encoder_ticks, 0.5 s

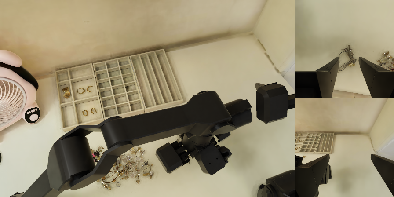R joints -49 40 66 -66 2 2, 191 -268 289, 76 15 -64, 20 -98 0, 86. L joints -22 131 113 -74 0 81, 134 -108 53, -1 3 -100, -45 89 3, 40. Camera -60 16 721, 48 -4 -88, -8 -100 0
1496,2504,2802,1299,2076,2071,86,1792,3536,3336,1208,2047,2969,40

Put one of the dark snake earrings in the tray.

1496,2504,2801,1299,2076,2071,86,1789,3553,3339,1221,2045,2970,41
